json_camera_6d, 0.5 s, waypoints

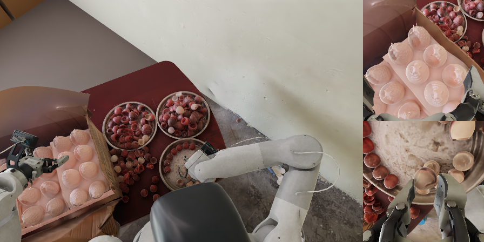R 48 216 1101, -8 24 97, 72 68 -11, 27. L -440 99 871, 24 -46 86, 95 28 -12, 126. Camera 1169, -1 -42 -91
{"right": {"position": [0.048, 0.216, 1.101], "rotation": [0.686, -0.692, 0.224, 0.723, 0.682, -0.106], "gripper": 0.027}, "left": {"position": [-0.440, 0.099, 0.871], "rotation": [0.182, -0.844, -0.504, 0.953, 0.277, -0.120], "gripper": 0.126}}

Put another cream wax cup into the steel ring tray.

{"right": {"position": [0.069, 0.220, 1.124], "rotation": [0.700, -0.667, 0.253, 0.708, 0.694, -0.130], "gripper": 0.000}, "left": {"position": [-0.440, 0.099, 0.871], "rotation": [0.182, -0.844, -0.504, 0.953, 0.277, -0.120], "gripper": 0.126}}
